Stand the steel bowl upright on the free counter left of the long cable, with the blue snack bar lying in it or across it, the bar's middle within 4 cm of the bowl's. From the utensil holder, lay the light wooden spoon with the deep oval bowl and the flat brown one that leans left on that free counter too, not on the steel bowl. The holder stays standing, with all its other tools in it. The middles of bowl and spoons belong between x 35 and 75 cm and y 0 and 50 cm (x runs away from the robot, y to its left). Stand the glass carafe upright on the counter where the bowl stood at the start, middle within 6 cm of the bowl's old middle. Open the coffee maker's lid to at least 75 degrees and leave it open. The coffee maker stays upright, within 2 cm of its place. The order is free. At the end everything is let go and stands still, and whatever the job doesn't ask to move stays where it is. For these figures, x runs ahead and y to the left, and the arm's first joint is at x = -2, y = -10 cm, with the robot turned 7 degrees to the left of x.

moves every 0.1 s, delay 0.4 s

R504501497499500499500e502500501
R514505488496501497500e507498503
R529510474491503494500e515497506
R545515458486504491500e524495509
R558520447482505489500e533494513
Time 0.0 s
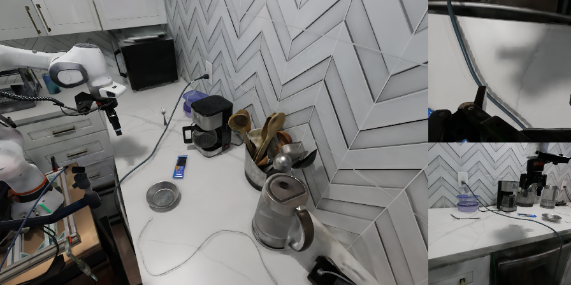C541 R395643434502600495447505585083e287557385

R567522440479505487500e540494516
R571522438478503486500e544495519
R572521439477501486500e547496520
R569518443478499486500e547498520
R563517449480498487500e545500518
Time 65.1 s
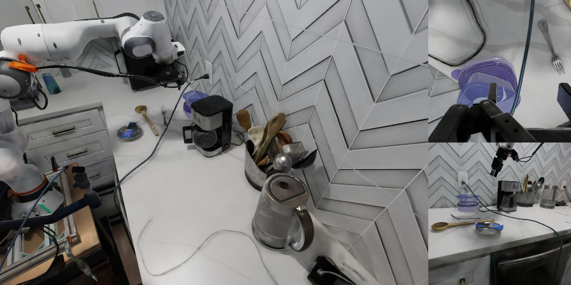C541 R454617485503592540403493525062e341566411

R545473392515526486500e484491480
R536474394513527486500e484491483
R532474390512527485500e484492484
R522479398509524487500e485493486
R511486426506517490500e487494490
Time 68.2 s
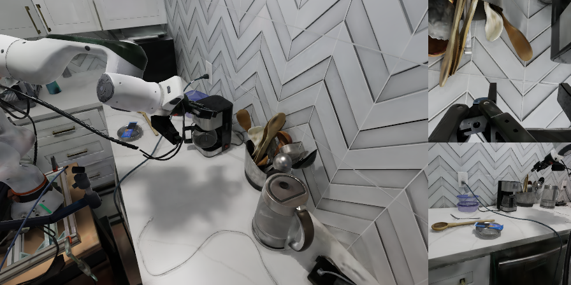C541 R498603412569549553435510576062e337563396

R534532518495488478500
R535531521496487479500
R536530522497487479500
R538527525498488482500
R540524527498489483500
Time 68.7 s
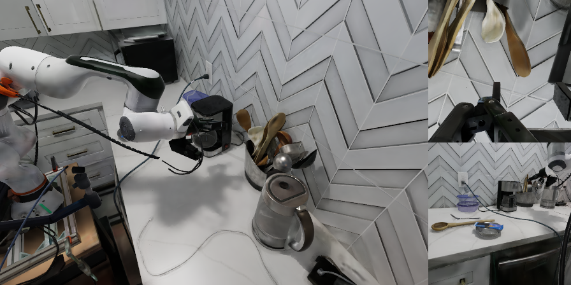C541 R506619418572535560431531565054e347569395

R542519531499491487500
R543515534499493489500
R544511536500495493500
R544509539500496495500
R541507537500497497500
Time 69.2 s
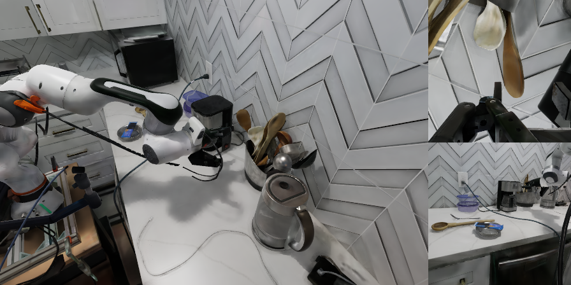C541 R516632426570523568432549554053e360579394

R538508533
R531508526
R525507520
R519506514
R514505511
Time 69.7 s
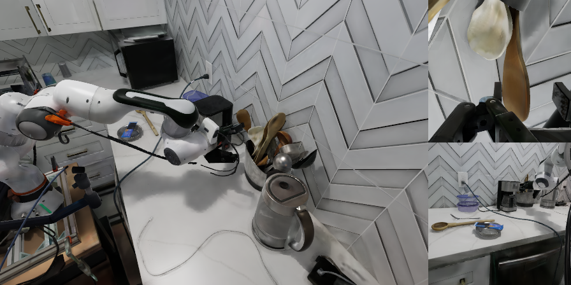C541 R528635437568517571433554551053e371592396

R510505509
R508505508
R506505508
R505506508498499502500
R504505508498500502460
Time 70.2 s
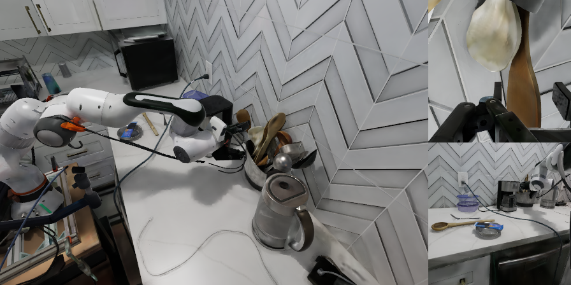C541 R534636442568515571434555551053e375600398

R503504506499500502460
R501502503500500501460
R500500499500500500460
R499501499500500500470
R497503501501499501479
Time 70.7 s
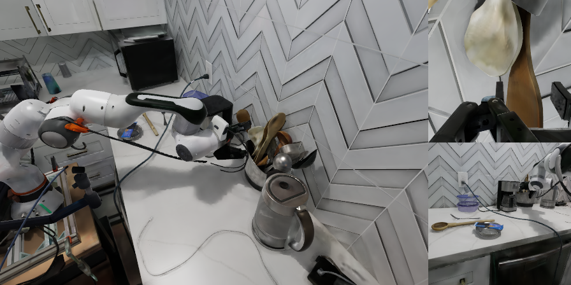C541 R535637443568517571433555550045e377603399

R497505502501499501489
R497505502501499501491
R497505502501499501491
R497505502501499501491
R497505502
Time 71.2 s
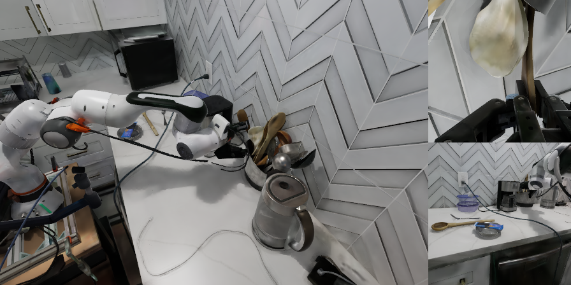C541 R536636443568518571434555551009e377603400

R497505502
R497505502
R497505502
R494494502503498502490
R491484502506497503490
R487470502509496505490
R484457501511496506491
R480444502511496506490
R476434502510496505491
R473425503509497504491
R470421504507497503491
R467420505505498502491
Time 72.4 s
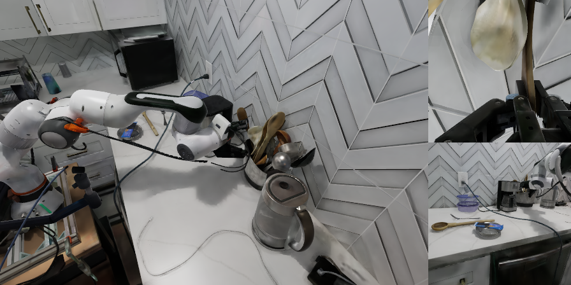C541 R535632443566515574430547553009e376602399

R465420506502499501491
R467430505
R470439504
R478459500
R486474497
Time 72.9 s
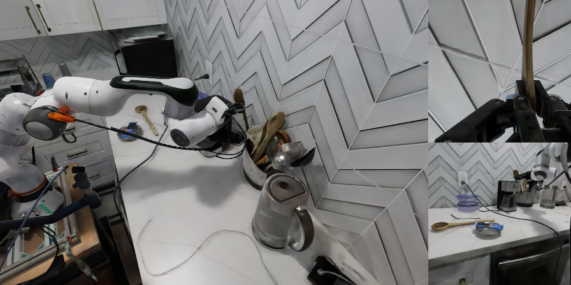C541 R529610446563510577426538555009e371592398

R491484494
R495488493
R496487493
R496484493
R496484493
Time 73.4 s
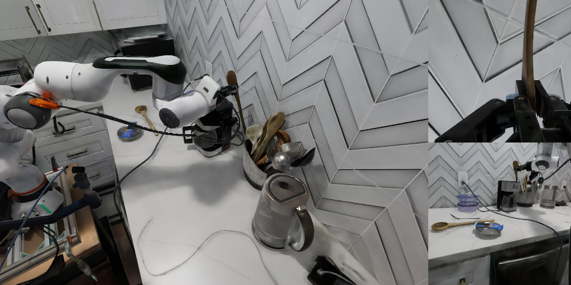C541 R522596449561510579424536554009e364583399

R497488493
R498494495
R500500497
R501504499
R502504500
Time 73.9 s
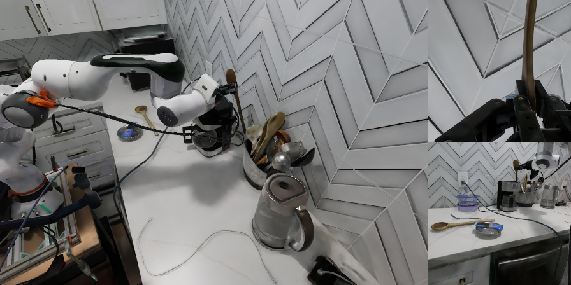C541 R521593448561510578425537554009e363582399

R502502501
R502500501
R502499501
R502499501
R502499501
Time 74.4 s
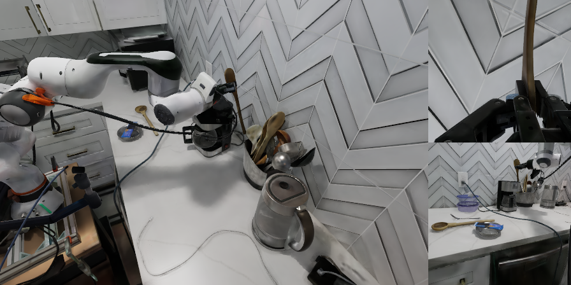C541 R520593447562510577425537555009e361580398

R502499501
R502499501
R493495496500502504491
R485490492499504508491
R472484487498506514491
R461479484497508518491
R452477483497509520491
R446479483497510521491
R443484484496510522491
R441489486496509522491
R440494489496508522491
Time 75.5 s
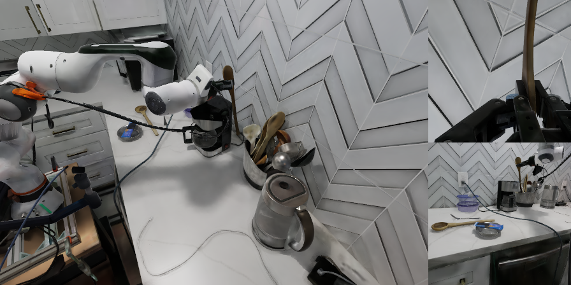C541 R516588443565519574425531558009e356575399

R439497492495507521491
R439500495495506520491
R438504501495503519491
R437507505494501518491
R438510508494500517491
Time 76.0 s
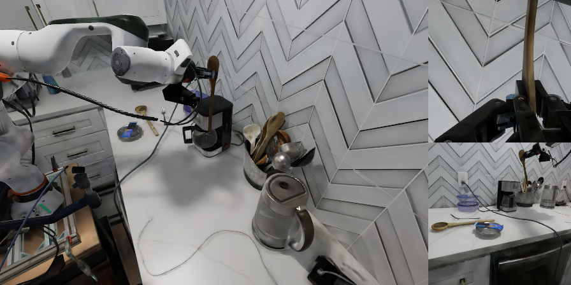C541 R500579438566540564426518565009e339564400

R440514512493498515491
R441516516493497513491
R443518518493496512491
R445521522493494511491
R447523524493493509491
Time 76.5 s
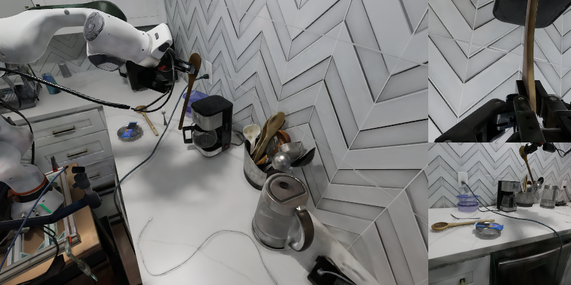C541 R481578439559557557426510566009e325558399

R449524525493492508491
R451525526493492507491
R451525526493492507491
R452524526493492507491
R452523525492492507491
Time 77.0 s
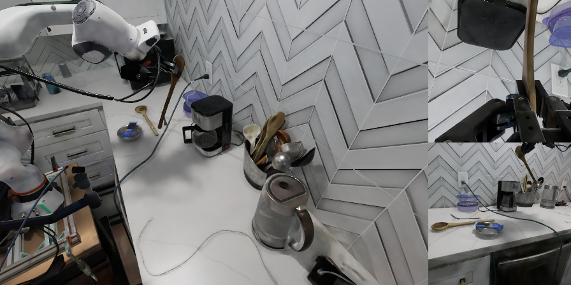C541 R465583447548569554420509560009e315556399

R452523525492492506491
R452523525492492506491
R452523525493492506491
R452523524492492506491
R453522523492492506491
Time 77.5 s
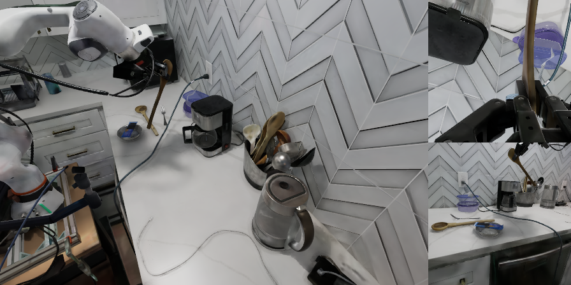C541 R451591458538576552413510549009e308555399

R453522523492492506491
R453522523492492506491
R454522523492492506491
R454522523492492506491
R455522523492493506491
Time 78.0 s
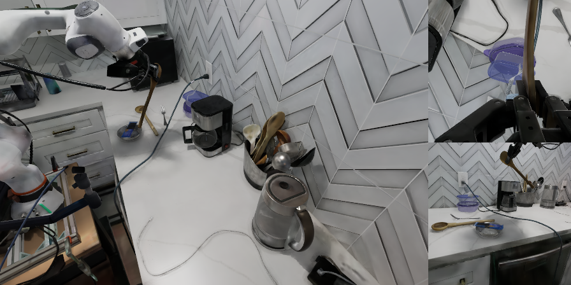C541 R437598468529583548408511537009e303555400

R455521522492493506491
R456521522491493505491
R456521522491492505491
R456521522492492505491
R457522523492493504491
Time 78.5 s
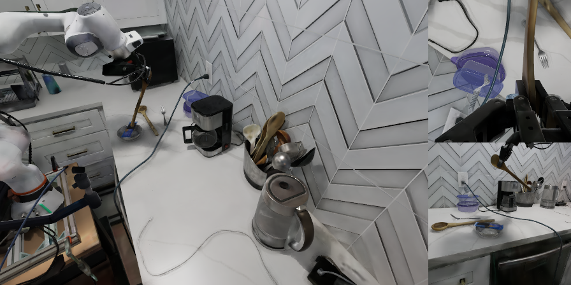C541 R422606479520588543404510525009e300555401

R458523522492493503491
R459523522492493502491
R459523522492492502491
R461523523492492501491
R463523523492492500491
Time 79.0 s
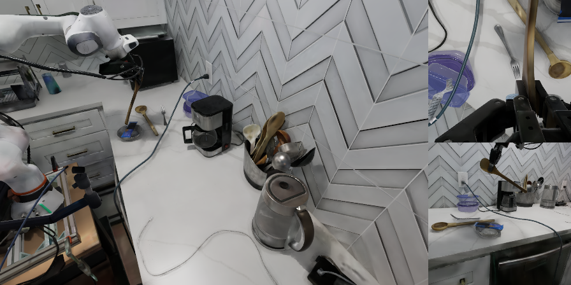C541 R409613490512593536401508512009e298555402

R464524524493492499491
R466525526493492498491
R469526527494493498491
R471527529495492497491
R472528530495492496491
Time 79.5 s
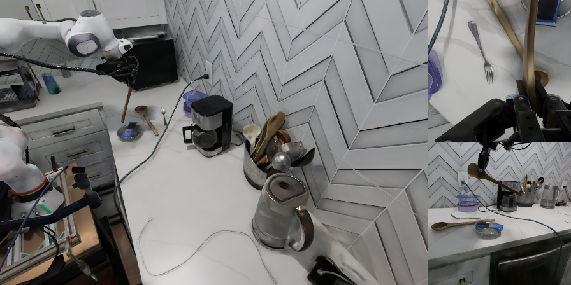C541 R395621500508596528400509498009e297555403

R473528530496492495491
R473529531496492494491
R474529531496492494491
R474529531496492494491
R475529532497491493491
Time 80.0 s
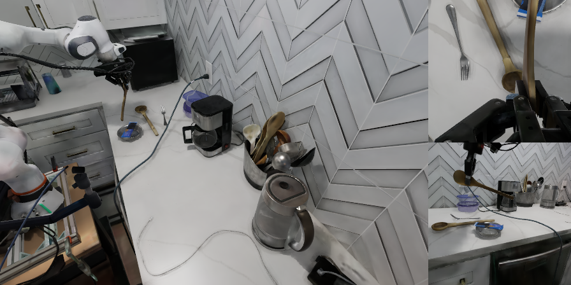C541 R383630510510597522402513484009e297556405

R476529532497491492491
R476530532498491492491
R476530532498491492491
R476531533498491492491
R477531533498491492491
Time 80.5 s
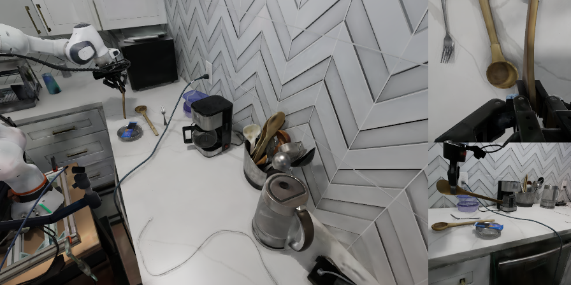C541 R372639522517597518407522470009e299556409

R477531534499491492491
R477531535499491492491
R477530535499491493491
R477530536499491493491
R477530538499491494491
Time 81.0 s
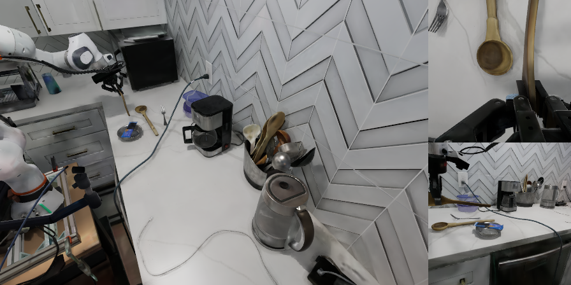C541 R363649534527595518416532456009e305557414

R478530538499491494491
R480535535499493495491
R484539531499494495491
R488542526499496496491
R494543519498498497491
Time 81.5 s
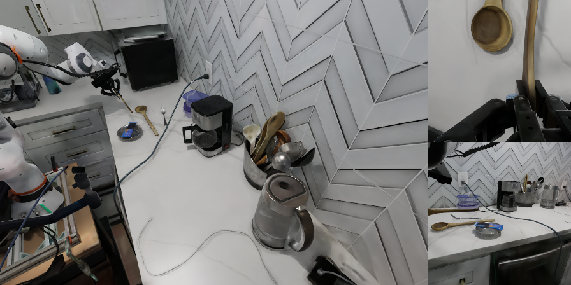C541 R354660545537591520429541443009e314560421

R498542513
R502533508
R503525505
R504516504500503499491
R504510503500503499491
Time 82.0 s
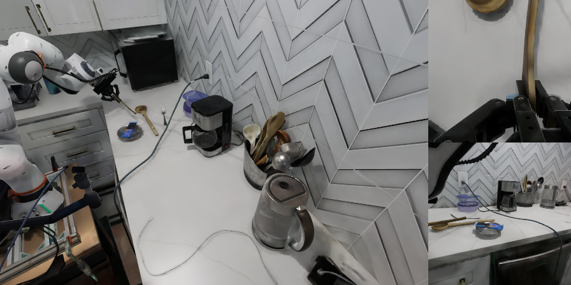C541 R347674554541588524439545436009e324566431

R503505503501503499491
R503504501
R503504501
R503504500
R502504500500503500514
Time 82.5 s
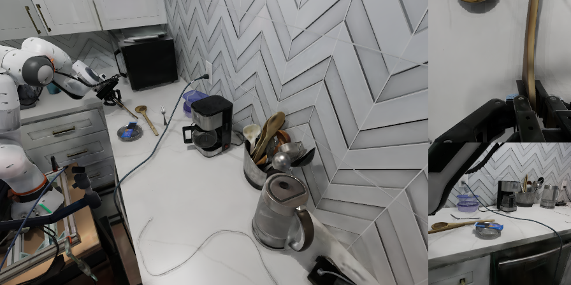C541 R347682556541588523439545435009e328570435

R502504500500503500514
R502504500499502500513
R502503500499501500512
hold
hold
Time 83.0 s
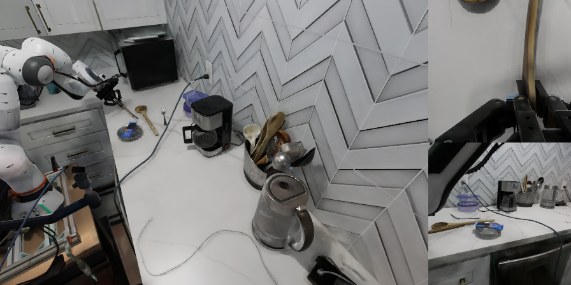C541 R347682556541588523439546436010e328570436

hold
hold
hold
hold
hold
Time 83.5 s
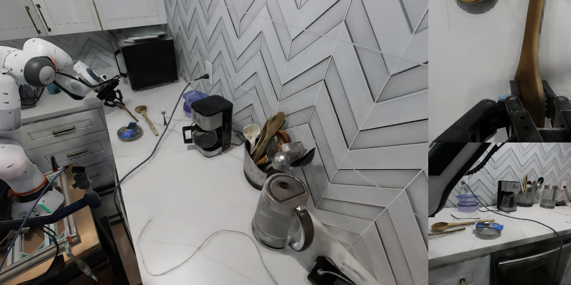C541 R348683556541588523438545436023e328571436

hold
R495490497
R491481495
R490463489497503501506
R490447482494506502506
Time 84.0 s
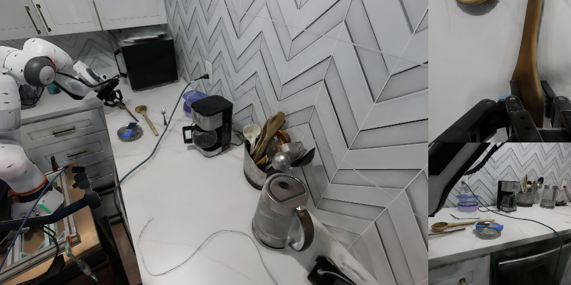C541 R348683556542588522438545436023e328571436

R496431476490510503515
R502422472487512504511
R506423471486513505518
R506428473486513507509
R505443479488511507513
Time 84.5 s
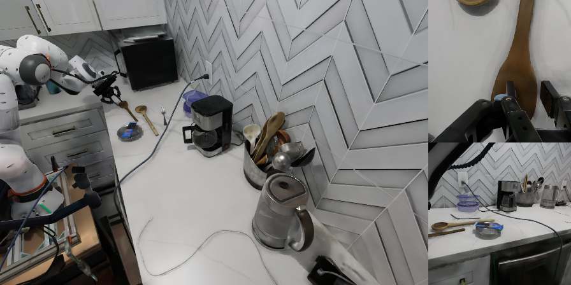C541 R345675555541589518434543438030e325568434

R503455484489508507505
R500475491493504506500
R496490497496501506500
R495501500498499505500
R495505501498499505500
